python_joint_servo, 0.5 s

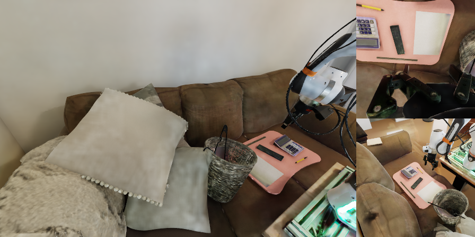R joints 1 6 -26 -155 43 166 -71, 201 370 506, -5 17 -98, -100 -8 4, 88. Camera -715 74 1025, 44 69 -57, 86 -51 6
arm.servo_j([0.015, 0.099, -0.447, -2.712, 0.750, 2.900, -1.243])
arm.gripper.move(0.088)

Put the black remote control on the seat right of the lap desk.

arm.servo_j([-0.231, 0.432, -0.246, -2.452, 1.135, 2.898, -1.708])
